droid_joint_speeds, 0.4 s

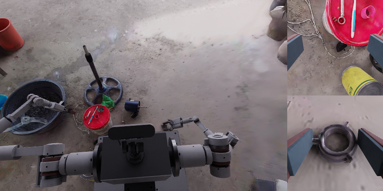R joints 120 -57 -145 -50 112 57 -107, 399 -236 15, 6 75 -66, 100 -8 0, 58. L joints -105 -7 118 -122 -90 67 -14, 421 498 396, 11 -32 -94, -31 -91 28, 77. Camera -132 -42 1502, 51 -1 -86, -6 -100 -2

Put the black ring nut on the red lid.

[0.03, 0.12, 0.00, -0.41, -0.16, -0.05, 0.39, 0.54, 0.00, 0.00, 0.00, 0.00, 0.00, 0.00, 0.00, 0.00]
